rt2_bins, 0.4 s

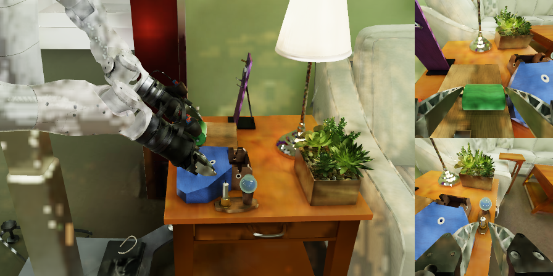R 508 -144 123, 71 20 -67, 27 -96 0, 28. L 463 165 95, 79 -1 -62, -1 -100 0, 88. Camera 527 -976 681, -2 87 -49, 100 3 0

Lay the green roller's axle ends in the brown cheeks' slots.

0 127 123 130 130 121 128 206 129 126 134 128 128 128 95
